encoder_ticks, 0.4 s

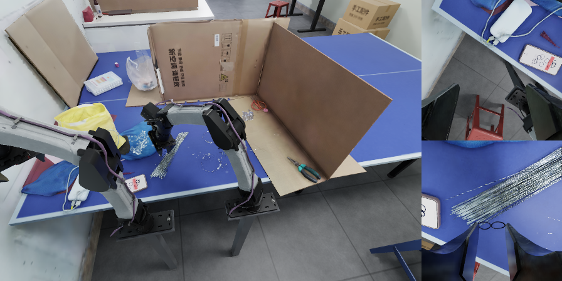R joints 48 115 90 -43 0 23, 289 125 84, 25 28 -93, 43 -89 -15, 35. L joints 79 89 116 -92 23 39, 97 476 330, 45 31 -84, 57 -82 1, 87. Camera -306 14 793, 66 -12 -75, -18 -98 0
2590,3356,3077,1556,2047,2313,35,2952,3057,3367,996,2307,2494,87

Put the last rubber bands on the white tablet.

2688,3442,3183,1579,2038,2204,31,2952,3057,3367,996,2307,2494,87
